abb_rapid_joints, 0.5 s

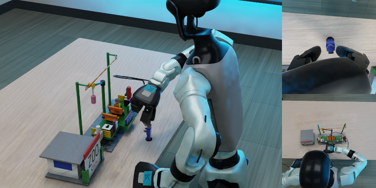R joints -44 -53 60 -14 -52 -20 2, 187 -38 71, 0 0 -100, -9 100 0, 32, tips -12 61 127, -11 101 125, -47 42 56. L joints 43 69 -19 -8 -2 -32 32, 60 184 59, -6 -82 -57, 100 -7 0, 0, tips 8 77 122, 7 83 124, 46 40 54. Camera -291 1056 861, 37 -79 -50, -91 -42 0
T_ROB_R: MoveAbsJ [-43.6,-52.7,60.3,-13.6,-51.9,-20.5,2.1], vmax, fine, tool0;
T_ROB_R: g_MoveTo 32.1;
T_ROB_R: Set_thumb [-11.6,61.4,126.6];
T_ROB_R: Set_index [-11.3,101.3,124.7];
T_ROB_R: Set_middle [-46.9,42.4,55.6];
T_ROB_L: MoveAbsJ [43.1,69.2,-18.6,-8.4,-1.8,-31.6,31.5], vmax, fine, tool0;
T_ROB_L: g_MoveTo 0.0;
T_ROB_L: Set_thumb [8.2,76.6,122.3];
T_ROB_L: Set_index [7.3,83.0,124.3];
T_ROB_L: Set_middle [45.7,39.5,54.3];

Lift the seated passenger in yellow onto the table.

T_ROB_R: MoveAbsJ [-37.6,-56.3,54.2,-28.6,-49.2,-2.6,16.1], vmax, fine, tool0;
T_ROB_R: g_MoveTo 39.1;
T_ROB_R: Set_thumb [-11.5,61.9,126.5];
T_ROB_R: Set_index [-11.1,100.5,124.5];
T_ROB_L: Set_thumb [8.0,77.4,121.9];
T_ROB_L: Set_index [7.4,83.0,124.3];
T_ROB_L: Set_middle [45.7,39.5,54.2];
